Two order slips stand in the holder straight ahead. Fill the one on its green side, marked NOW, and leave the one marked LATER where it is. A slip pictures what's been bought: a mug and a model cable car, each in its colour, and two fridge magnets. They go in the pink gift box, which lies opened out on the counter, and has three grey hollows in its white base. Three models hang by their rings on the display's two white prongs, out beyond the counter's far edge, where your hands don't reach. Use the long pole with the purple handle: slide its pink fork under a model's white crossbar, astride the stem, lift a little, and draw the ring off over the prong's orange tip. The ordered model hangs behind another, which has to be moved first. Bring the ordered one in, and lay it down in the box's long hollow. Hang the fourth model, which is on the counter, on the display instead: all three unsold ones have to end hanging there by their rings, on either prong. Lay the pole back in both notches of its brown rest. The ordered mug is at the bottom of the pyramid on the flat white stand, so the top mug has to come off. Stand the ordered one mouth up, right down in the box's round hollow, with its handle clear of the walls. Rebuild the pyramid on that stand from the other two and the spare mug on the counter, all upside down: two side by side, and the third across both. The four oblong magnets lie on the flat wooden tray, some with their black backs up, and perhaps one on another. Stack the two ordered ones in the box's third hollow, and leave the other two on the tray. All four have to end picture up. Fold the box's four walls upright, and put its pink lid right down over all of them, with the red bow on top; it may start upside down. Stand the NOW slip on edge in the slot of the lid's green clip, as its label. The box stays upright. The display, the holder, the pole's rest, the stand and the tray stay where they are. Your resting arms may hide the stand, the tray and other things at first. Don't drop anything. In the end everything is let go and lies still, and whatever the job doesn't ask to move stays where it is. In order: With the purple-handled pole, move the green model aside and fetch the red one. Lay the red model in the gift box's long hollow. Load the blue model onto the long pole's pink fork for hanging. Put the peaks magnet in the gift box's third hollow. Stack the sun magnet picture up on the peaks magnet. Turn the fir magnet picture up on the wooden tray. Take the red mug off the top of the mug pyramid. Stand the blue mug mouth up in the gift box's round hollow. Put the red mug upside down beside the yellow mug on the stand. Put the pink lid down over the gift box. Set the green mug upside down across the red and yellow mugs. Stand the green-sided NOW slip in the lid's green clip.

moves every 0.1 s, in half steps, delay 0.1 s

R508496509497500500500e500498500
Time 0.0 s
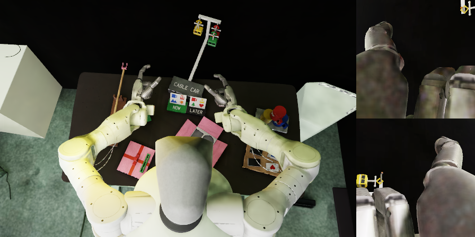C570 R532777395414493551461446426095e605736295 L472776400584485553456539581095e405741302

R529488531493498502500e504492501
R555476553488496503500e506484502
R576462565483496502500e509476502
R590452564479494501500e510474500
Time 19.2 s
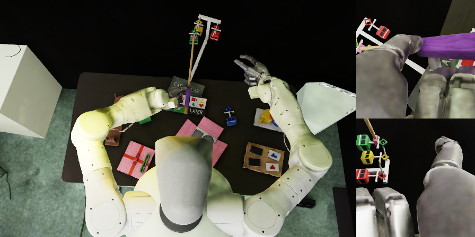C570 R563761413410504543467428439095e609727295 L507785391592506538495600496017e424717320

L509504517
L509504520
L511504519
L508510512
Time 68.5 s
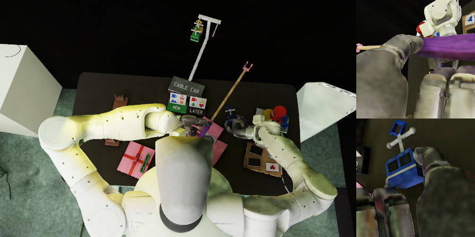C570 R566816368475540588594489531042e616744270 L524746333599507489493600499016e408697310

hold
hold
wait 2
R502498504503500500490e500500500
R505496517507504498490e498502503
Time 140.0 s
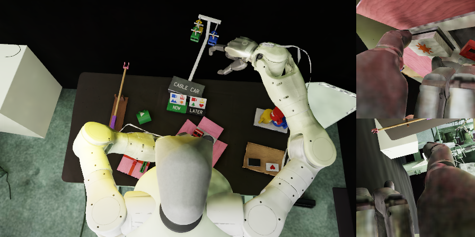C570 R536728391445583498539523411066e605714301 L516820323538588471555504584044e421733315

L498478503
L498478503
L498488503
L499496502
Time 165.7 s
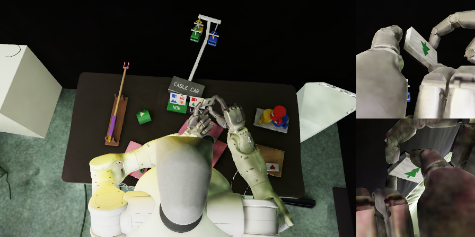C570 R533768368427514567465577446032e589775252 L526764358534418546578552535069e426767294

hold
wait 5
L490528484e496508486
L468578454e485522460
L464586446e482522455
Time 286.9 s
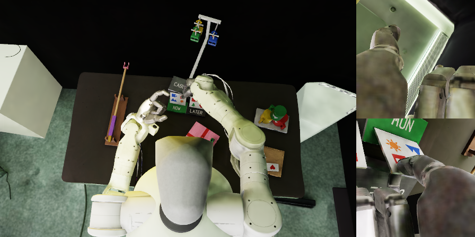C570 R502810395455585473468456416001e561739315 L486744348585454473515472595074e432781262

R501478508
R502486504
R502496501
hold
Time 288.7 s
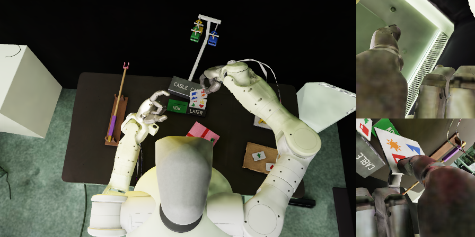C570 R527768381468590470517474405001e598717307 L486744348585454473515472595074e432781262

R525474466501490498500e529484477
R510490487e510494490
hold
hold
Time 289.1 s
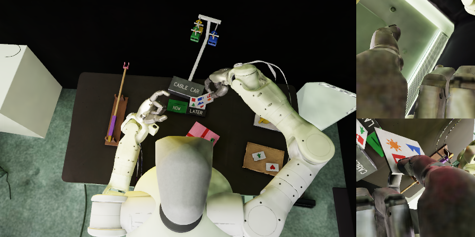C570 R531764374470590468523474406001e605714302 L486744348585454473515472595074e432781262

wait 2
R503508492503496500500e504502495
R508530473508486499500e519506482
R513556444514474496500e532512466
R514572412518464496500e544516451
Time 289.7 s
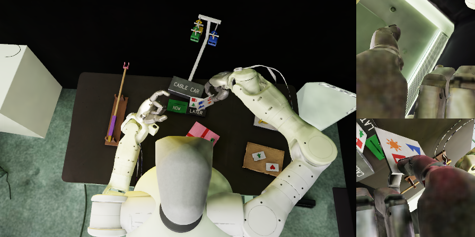C570 R532768370474592470531479407000e608715299 L486744348585454473515472595074e432781262

R511576383517454501500e547514440
R507572365513448503500e545512436
R504558366510450503500e537508440
R504540383508458503500e530504450
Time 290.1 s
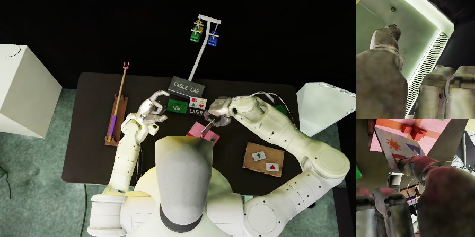C570 R534784345483595474562489422000e616718288 L486744348585454473515472595074e432781262

R502522427505474504500e518502468
R501508473502492501500e507500488
R501502496
hold
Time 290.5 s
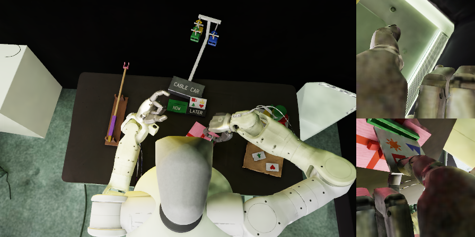C570 R535788332486596474573493432000e620718281 L486744348585454473515472595074e432781262

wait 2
R501506498503502502500
R502512497505506504500
R504512498503504502500
R503510500
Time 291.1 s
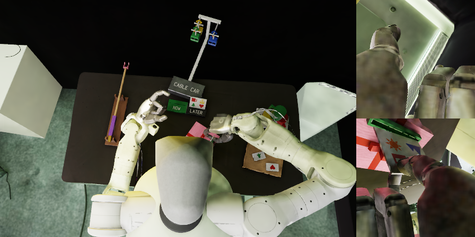C570 R535789332483596477572495430000e621718280 L486744348585454473515472595074e432781262

R501512498
R498512499500502500500
R500508500
R498504499
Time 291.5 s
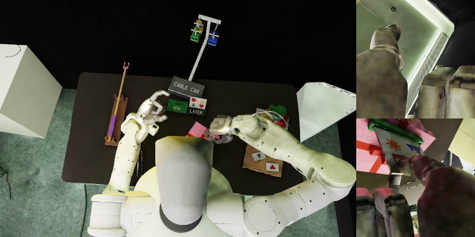C570 R535791331483596477571496430000e621719280 L486744348585454473515472595074e432781262

R497506495
R497506495
R497504498
R500504500498500503500
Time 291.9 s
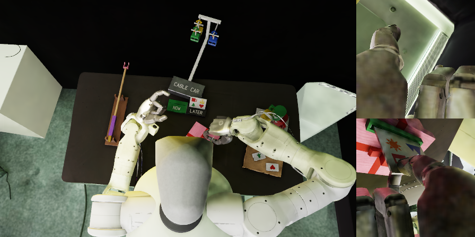C570 R535792331483596477571496430000e620719280 L486744348585454473515472595074e432781262

R503506502493500505500
R503506502493500505500
R500506503493498505500
R502504501495498503500
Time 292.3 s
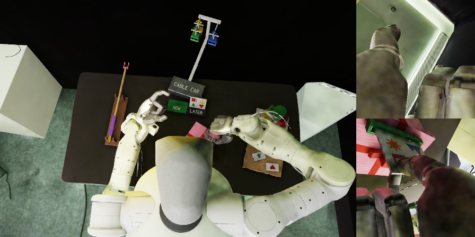C570 R535793331480594473571495430000e620720281 L486744348585454473515472595074e432781262

R502504501496500502500
R500506503496500502500
R500506503495500503500
R502506501
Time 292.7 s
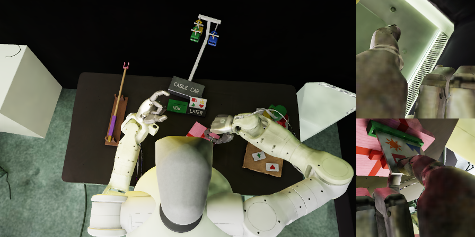C570 R535794332478593470571494430000e619721282 L486744348585454473515472595074e432781262

R502506501496500502500
R502506501
R501504498
R501504498e499490504
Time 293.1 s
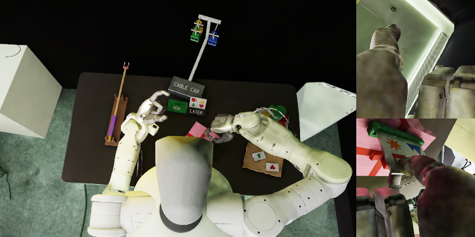C570 R535795332476592468572494430000e619721282 L486744348585454473515472595074e432781262

R501504498e499490504
hold
R503504500
R503504500
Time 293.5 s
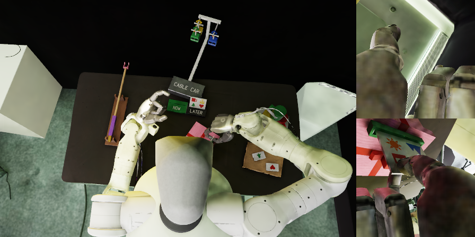C570 R535795332476592468572494430000e619720283 L486744348585454473515472595074e432781262

R501504498
R501504498
R501504498
R501504498
R503504500
R503504500
R501504498
R501504498500500500540
R501504498500500500540
R500500500500500500524
R500500500500500500506
hold
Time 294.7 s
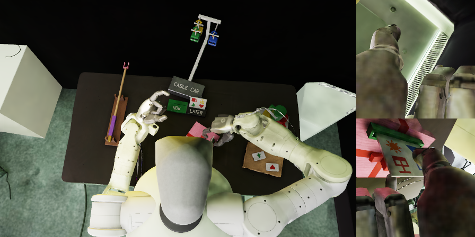C570 R536795332476592468571494430038e619720283 L486744348585454473515472595074e432781262

hold
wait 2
R502490501
R505480504
R505474504
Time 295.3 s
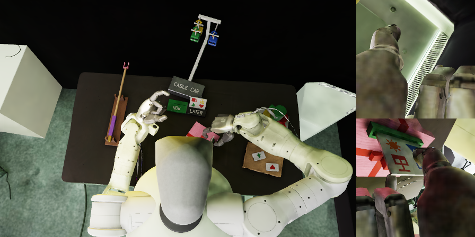C570 R536794332476592468571494430039e619720283 L486744348585454473515472595074e432781262

R502476504
R503476505
R505476504
R503476502
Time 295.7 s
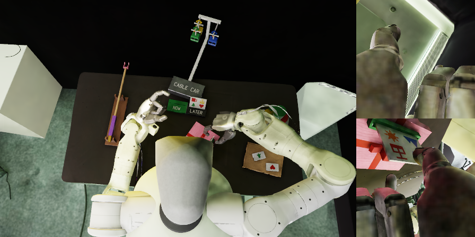C570 R537789333476592468571494430039e620718282 L486744348585454473515472595074e432781262

R503476502
R505476504
R503474505
R500486503
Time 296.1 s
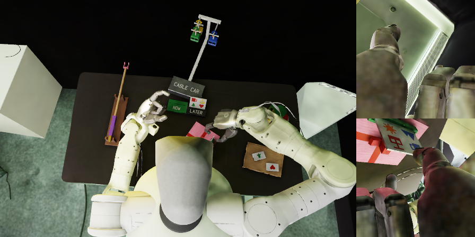C570 R537784334476592468571494430039e620716281 L486744348585454473515472595074e432781262

hold
hold
hold
hold
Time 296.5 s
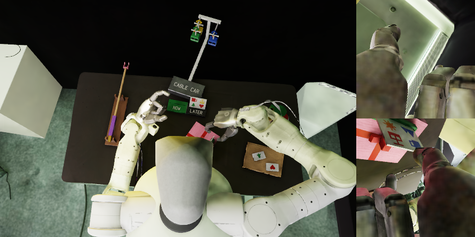C570 R537783334476592468571494430039e621716280 L486744348585454473515472595074e432781262

hold
hold
hold
hold
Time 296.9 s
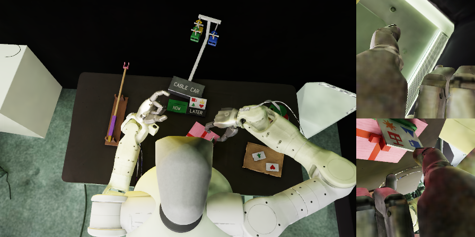C570 R537783334476592468571494430039e621716280 L486744348585454473515472595074e432781262

hold
hold
hold
hold
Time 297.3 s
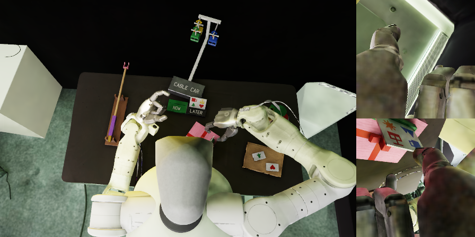C570 R537783334476592468571494430039e621716280 L486744348585454473515472595074e432781262

hold
hold
hold
hold
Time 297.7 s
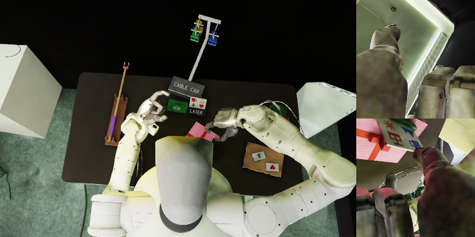C570 R537783334476592468571494430039e621716280 L486744348585454473515472595074e432781262

done
